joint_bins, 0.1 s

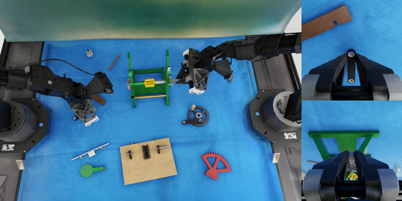R joints -28 -1 41 33 28 123, 131 -116 86, -2 48 -88, -100 -5 0, 8. L joints 11 -4 51 0 42 -20, 46 226 30, 2 -2 -100, -86 -50 0, 13. Camera -207 3 771, 36 -1 -93, -3 -100 0

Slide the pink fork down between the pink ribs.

128 128 128 128 128 128 0 128 129 128 128 126 128 1
